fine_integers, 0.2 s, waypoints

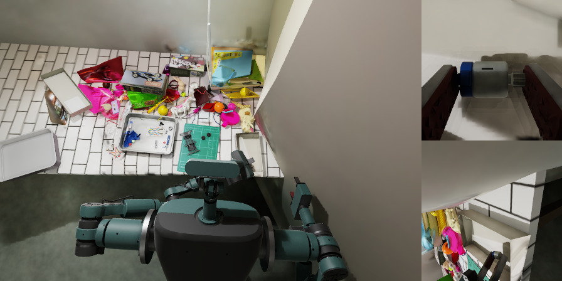R 249 -414 174, 76 0 -65, -65 0 -76, 86. L 382 -213 41, 25 -47 -85, -88 -47 0, 37. Camera 46 1 1324, 34 1 -94, 6 -100 1
24919,-41412,17361,-17079,17084,-7928,8600,38186,-21321,4077,23730,-14308,6807,3664

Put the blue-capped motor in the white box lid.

24896,-41412,17343,-17063,17072,-7946,8600,38261,-21304,3639,23850,-14174,6798,1
